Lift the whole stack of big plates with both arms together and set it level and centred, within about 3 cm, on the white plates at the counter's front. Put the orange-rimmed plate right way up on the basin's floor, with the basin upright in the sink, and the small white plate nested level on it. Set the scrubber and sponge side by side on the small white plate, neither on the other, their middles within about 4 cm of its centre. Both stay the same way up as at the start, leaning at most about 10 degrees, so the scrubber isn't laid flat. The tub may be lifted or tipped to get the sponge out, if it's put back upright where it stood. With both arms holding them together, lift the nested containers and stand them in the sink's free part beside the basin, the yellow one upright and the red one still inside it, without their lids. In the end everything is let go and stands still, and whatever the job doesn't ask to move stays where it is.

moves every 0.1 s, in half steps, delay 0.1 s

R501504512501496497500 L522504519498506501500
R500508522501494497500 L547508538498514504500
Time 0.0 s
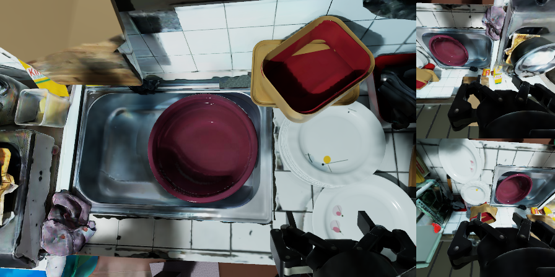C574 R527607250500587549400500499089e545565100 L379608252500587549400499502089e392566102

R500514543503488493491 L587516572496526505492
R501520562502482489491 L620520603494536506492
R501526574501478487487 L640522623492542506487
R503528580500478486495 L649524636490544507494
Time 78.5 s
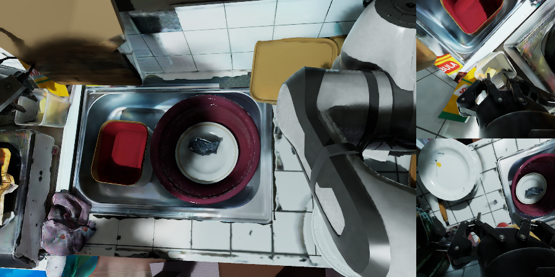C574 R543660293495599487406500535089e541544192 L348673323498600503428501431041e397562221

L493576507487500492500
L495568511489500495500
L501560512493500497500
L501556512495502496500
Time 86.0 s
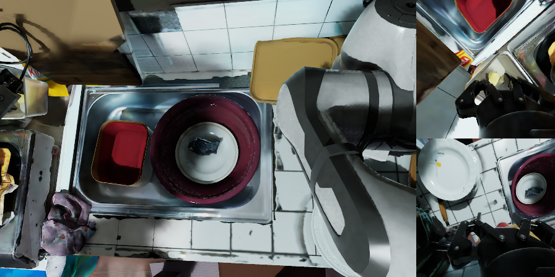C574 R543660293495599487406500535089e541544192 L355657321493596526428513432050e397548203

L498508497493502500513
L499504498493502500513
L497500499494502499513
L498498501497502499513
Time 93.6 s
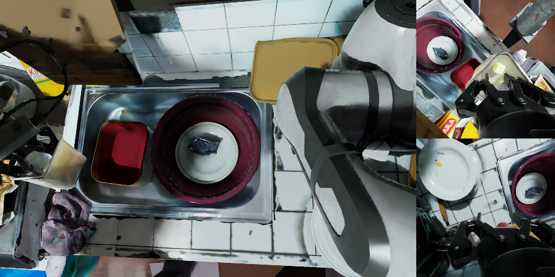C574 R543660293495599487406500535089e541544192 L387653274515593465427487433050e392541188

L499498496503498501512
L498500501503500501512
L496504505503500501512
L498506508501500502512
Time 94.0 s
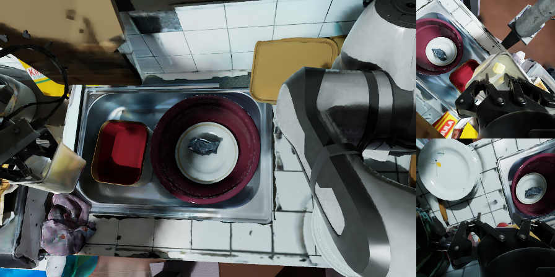C574 R543660293495599487406500535089e541544192 L388652272515593465427487433050e391541186

L498506508501500502512
L498506508501500502512
L497504507500500500512
L498504504500500500512
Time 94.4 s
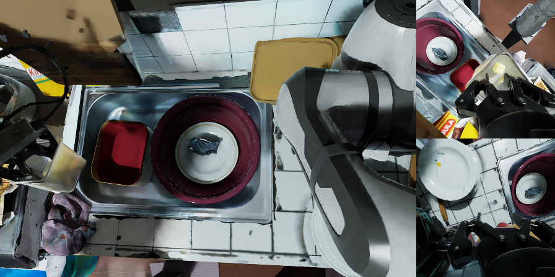C574 R543660293495599487406500535089e541544192 L388652272515593466427487433050e391541186

L498504504500500500512
L498504504500500500512
L498502504500500500512
L499502503500500500512
L499500503500500500512
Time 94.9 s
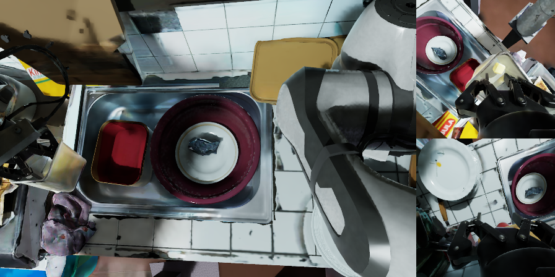C574 R543660293495599487406500535089e541544192 L388653272515593466427487433050e391541186

L501498502500500500512
L501498502499500498512
L501498502499500498512
L501498502493500497512
L501496502489500495512
L504496499473500489512
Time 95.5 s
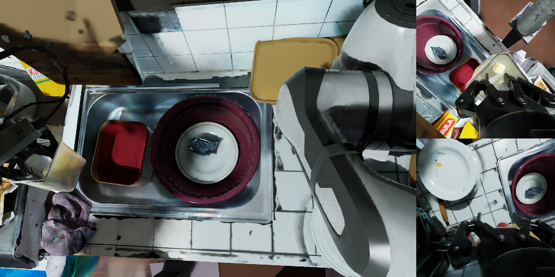C574 R543660293495599487406500535089e541544192 L387653273515593466428487432050e392541187

L505494497459502482512
L501498502482502491512
L497504509507502503512
L501500504528502510512
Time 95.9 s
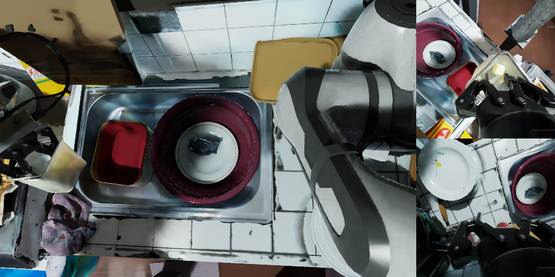C574 R543660293495599487406500535089e541544192 L387653273518588457427482434050e395543193

L502492496541502514512
L507486481532500508512
L514484471522498500512
L513488472512498497512
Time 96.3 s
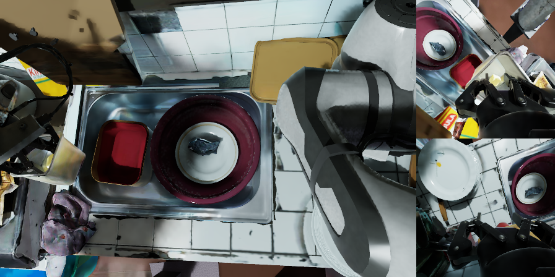C574 R543660293495599487406500535089e541544192 L387653276511595471427488433050e392541187

L507496478506498498512
L506500484503500501512
L505500487501500502512
L505500489501500502512
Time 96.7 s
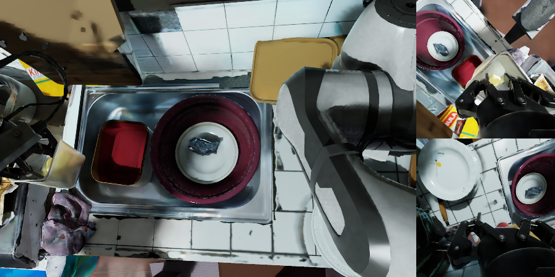C574 R543660293495599487406500535089e541544192 L387653274512596473427490432050e389540182

L503496493502500499512
L502496496502500499512
L499496498502500499512
L497498499500500500512
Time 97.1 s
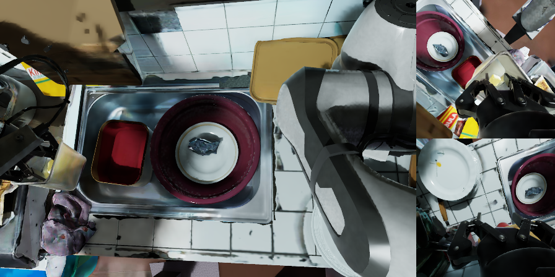C574 R543660293495599487406500535089e541544192 L388653273512596474427490432050e388540181

L498500501500500500512
L498502501498500501512
L498502501498500501512
L498502501498500501512
L497502502498500501512
L497502502498500501512
L497502502498500501512
L475498534504500502512
L452494568511500505512
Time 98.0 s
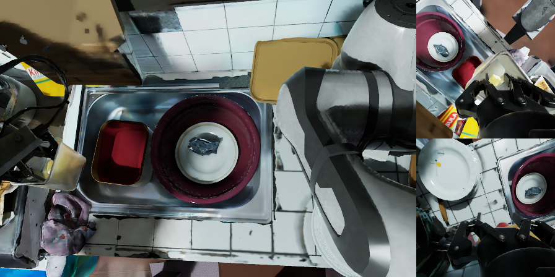C574 R543660293495599487406500535089e541544192 L388652273512596474427491432050e388540181

L433490598514500507512
L424488613517502508512
L424488621518502505512
L428490626518502505512
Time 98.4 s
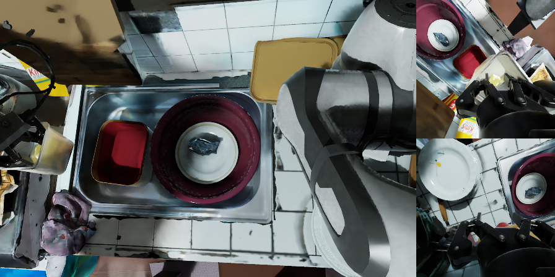C574 R543660293495599487406500535089e541544192 L378651284508598481429493430050e390541186

L427498624517502503512
L427504621515504504512
L427514617512504504512
L424524613512504504512
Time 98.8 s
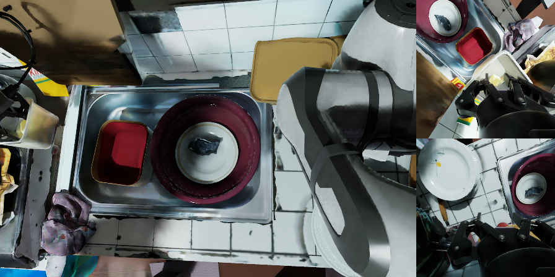C574 R543660293495599487406500535089e541544192 L367650299505599490429496430050e394545196

L425532611511504502512
L427538607511504502512
L437548596508504502512
L447556586508504502512
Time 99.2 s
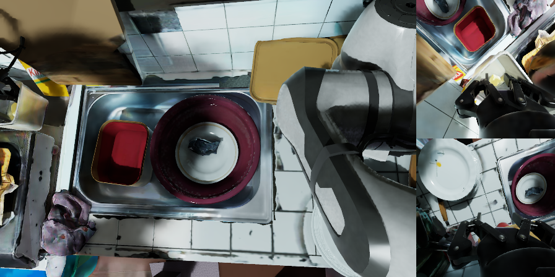C574 R543660293495599487406500535089e541544192 L356654312503600495430498429050e397552209

L465568569506506501512
L477576556504506499512
L485582546503506498512
L489582541505504497512
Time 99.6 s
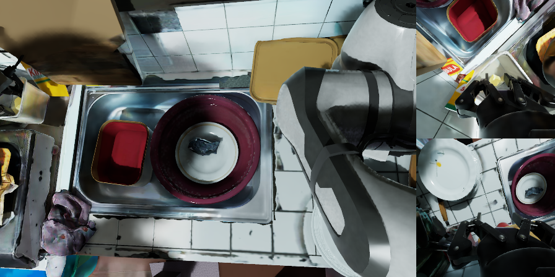C574 R543660293495599487406500535089e541544192 L350664319501600496429497429050e397559219

L492578534505504497512e487542542
L496572529505504497512e487538535
L500564524504504495512
L501560523506504494512
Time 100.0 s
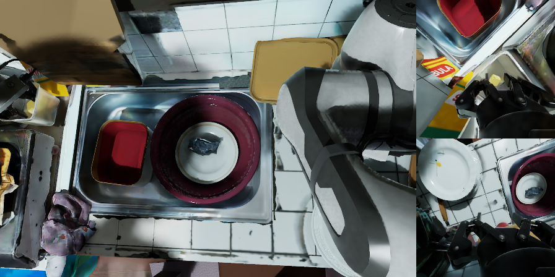C574 R543660293495599487406500535089e541544192 L348677321500600495429497430050e396565224

L503554522506504494512
L503552519507504496512
L503544519505504497512
L503534519505504497512
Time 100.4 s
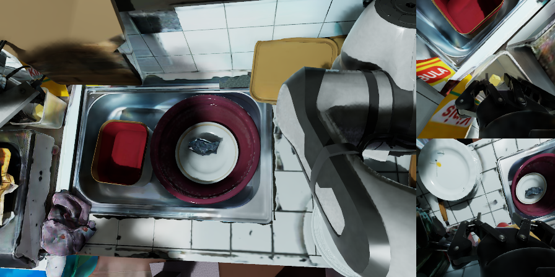C574 R543660293495599487406500535089e541544192 L348686322501600495429497430050e395569228

L505528518505502497512
L507536514504502495512
L512530514504502495512
L513522515504504495512
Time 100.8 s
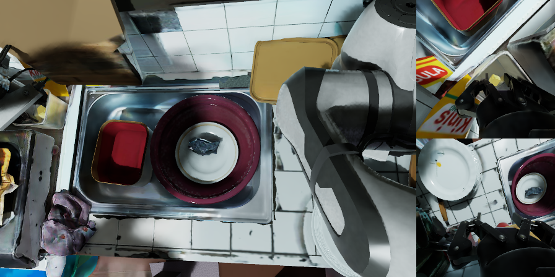C574 R543660293495599487406500535089e541544192 L347689322500600496429497430050e395570229

L511514517504504495486
L510514515504504495486
L510514515504504495486
L510514515504504495487
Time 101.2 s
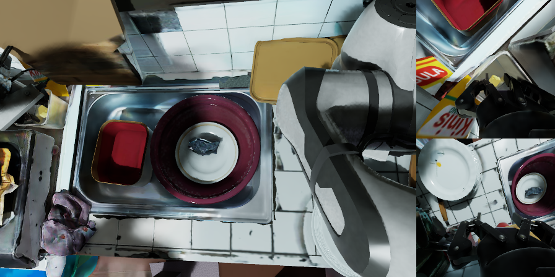C574 R543660293495599487406500535089e541544192 L347690322501600496429497430044e395571229

L503510512
L499502510
L497494507
L499492503
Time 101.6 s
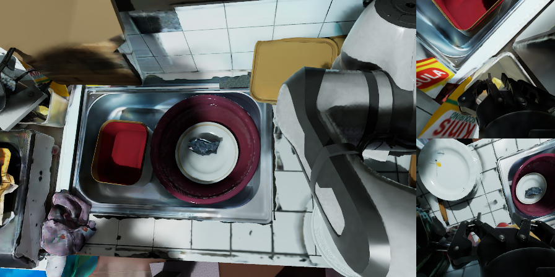C574 R543660293495599487406500535089e541544192 L348692324502600497428499431036e395573230

L500494500
L502496496
L502498496
L502498496
L502480496
L502462496
L502442496
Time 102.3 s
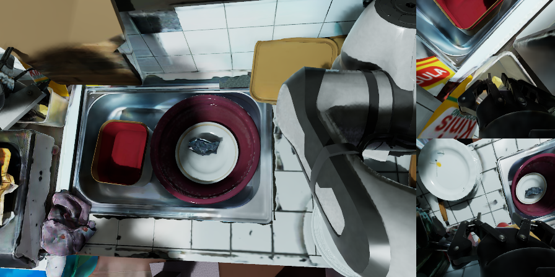C574 R543660293495599487406500535089e541544192 L348691325502600498428500431036e395572230

L502428492
L503416486
L504408481494500502500
L504406478492500503500
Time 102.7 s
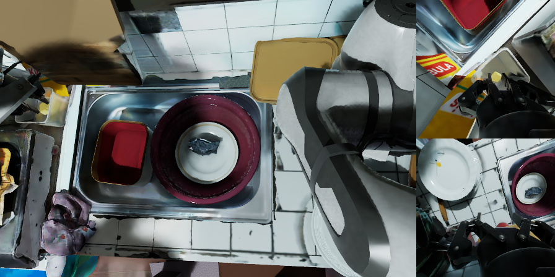C574 R543660293495599487406500535089e541544192 L348683327503600501428503431036e394569228

L503406476492498503500
L503432476492498503500
L500458476492496503500
L500482476491496504500
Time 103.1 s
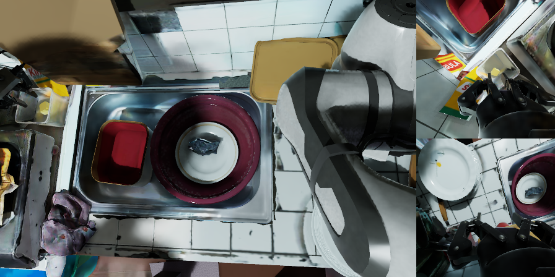C574 R543660293495599487406500535089e541544192 L348671327504600502427504432036e394565224

L500494476491496504500
L502496477489496505500
L502496477491496504500
L500494483493498504500
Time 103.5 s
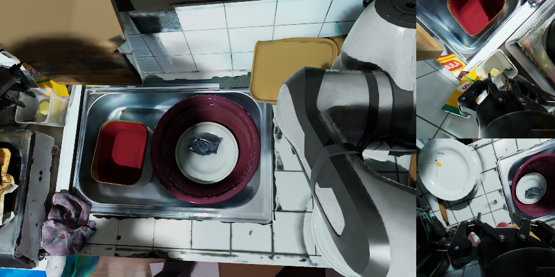C574 R543660293495599487406500535089e541544192 L348670326504600500427503431036e394564224

L499494488
L500496493
L501496494
L501498497
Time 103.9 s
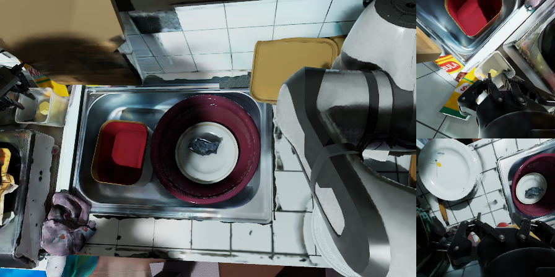C574 R543660293495599487406500535089e541544192 L348670324502600497428500431036e395564223

L501498497
hold
hold
hold
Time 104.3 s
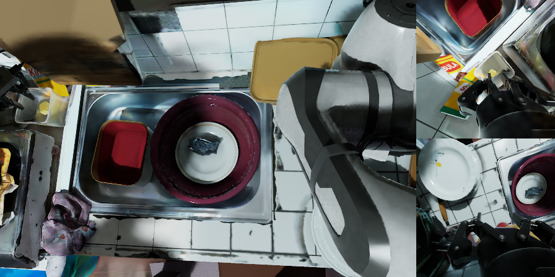C574 R543660293495599487406500535089e541544192 L348669324502600497428500431036e395564223

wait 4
L503508501e507504503
L508526494499500503500e527512508
L511546491501502509500e559522513
L511554491506502513500e593534517
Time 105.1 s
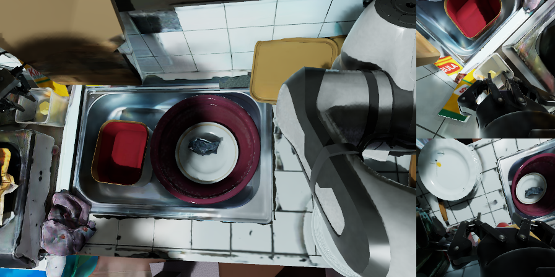C574 R543660293495599487406500535089e541544192 L349670322502600496428499430036e397564223

L503548501515502522500e621546515
L490524514522504529500e639552506
L482488524528504534500e641554494
L479460533529506536500e626548487
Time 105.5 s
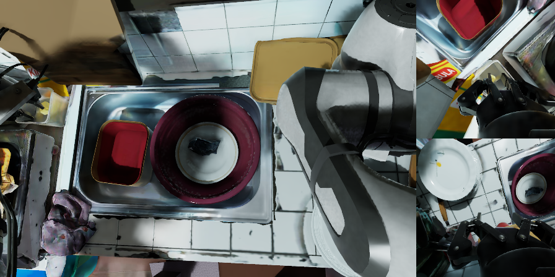C574 R543660293495599487406500535089e541544192 L351675319495600500428497430036e411567223

L479456533525506529500e595540487
L481470529519506521500e559532494
L481486525513504513500
L481494522508504509500
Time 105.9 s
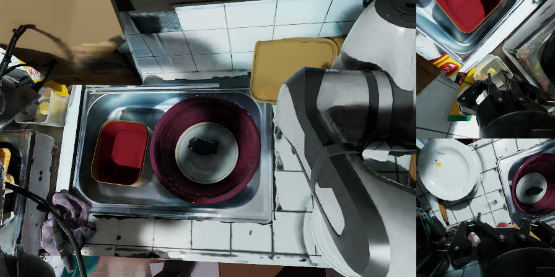C574 R543660293495599487406500535089e541544192 L351670321484598509428495431036e424570220

L484496523507504507500
L490496524509504506500
L492496524508504504500
L495498521506502506500
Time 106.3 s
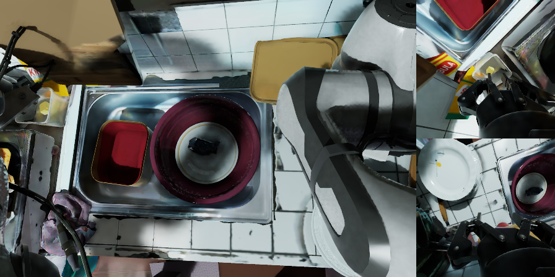C574 R543660293495599487406500535089e541544192 L349669321483598511428495431036e425571220

L497498514
L501498512
L501498509
L499498506
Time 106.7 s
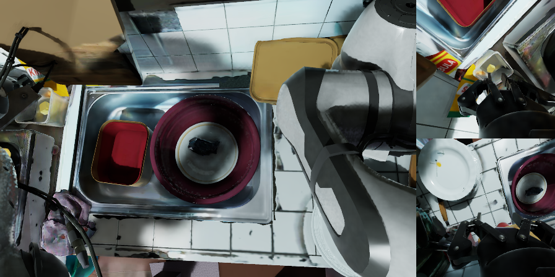C574 R543660293495599487406500535089e541544192 L349669323480597513427494432036e427572221

hold
hold
hold
hold
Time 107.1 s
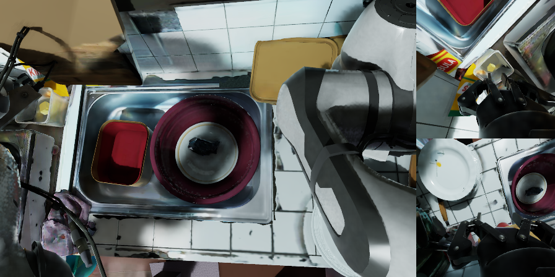C574 R543660293495599487406500535089e541544192 L349669324480597513427494432036e427573221

hold
L496528505
L492554510
L487576513498500497500
L481590518
L481582518
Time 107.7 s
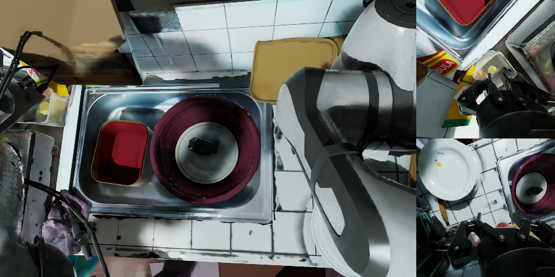C574 R543660293495599487406500535089e541544192 L348675324482598512428495431036e426575223

L482570517
L488558515
L490550514
L495532511
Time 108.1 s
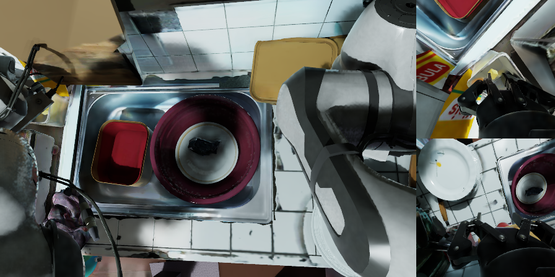C574 R543660293495599487406500535089e541544192 L346686325482598511428495431036e424581228

L497520509
L498508508
L501504509
L502504506
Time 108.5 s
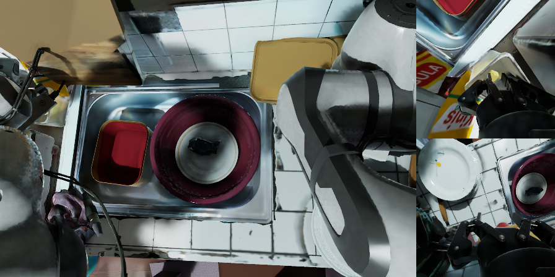C574 R543660293495599487406500535089e541544192 L345689325481598511428494431036e424583229

L502504506
L501504504
L502504503
hold
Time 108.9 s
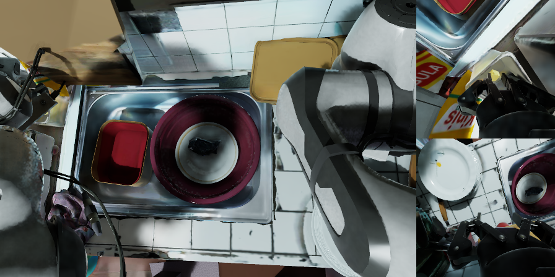C574 R543660293495599487406500535089e541544192 L345689326481597512427494431036e423583230

hold
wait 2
L498506501
L497516502
L495524503
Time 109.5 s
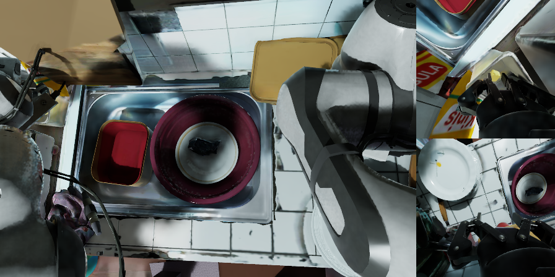C574 R543660293495599487406500535089e541544192 L345690327482598512427495431036e423583230

L491530504
L491530504
L491526504
L493522504
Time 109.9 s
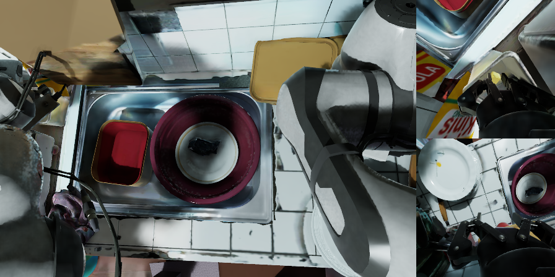C574 R543660293495599487406500535089e541544192 L344693327482598513427496431036e422584231

L496526501
L494528499497500502490
L496530498497500502490
L496532498497500502467
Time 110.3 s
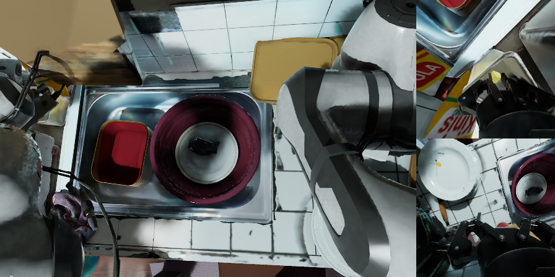C574 R543660293495599487406500535089e541544192 L344693328483598513427496432030e421584231

L494524499498500504474
L495524496497500502477
L496518498498500504487
L499500496
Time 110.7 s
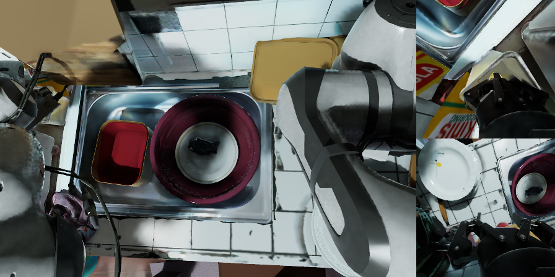C574 R543660293495599487406500535089e541544192 L344695328482598513427496432000e421585232

L503486493
L506470491
L509456489
L516434484
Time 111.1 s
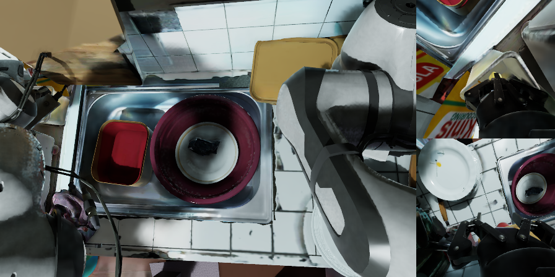C574 R543660293495599487406500535089e541544192 L344693329481597514427496432000e421585231

L520418477
L525410466492498498500
L530406458491496497500
L531402453491496497500
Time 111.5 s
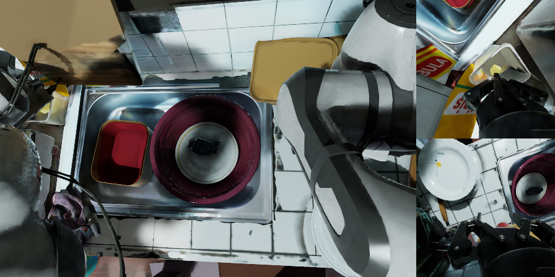C574 R543660293495599487406500535089e541544192 L345681330480597516426495433000e424581228

L531402453492494496500
L531400450492494496500
L533398449492494496500
L528428452491494497500
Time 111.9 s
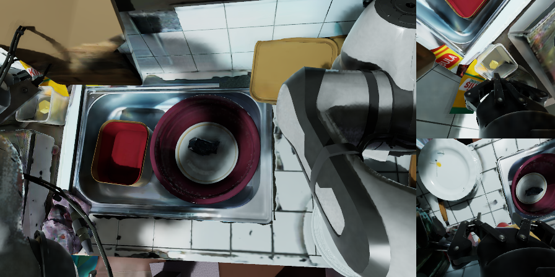C574 R543660293495599487406500535089e541544192 L347668329480597516426496433000e425575223

L523458458491494497500
L515486461491494497500
L510498464492494498500
L508500466492494498500
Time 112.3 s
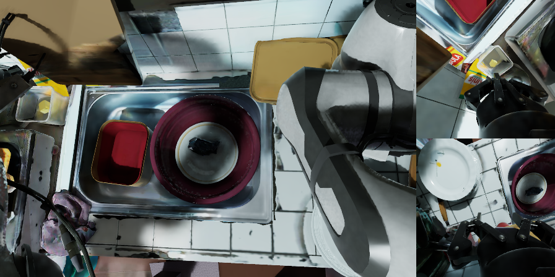C574 R543660293495599487406500535089e541544192 L349661327481597516426496433000e426571220

L510496469492494498500
L509494474494496499500
L508492483
L505494489
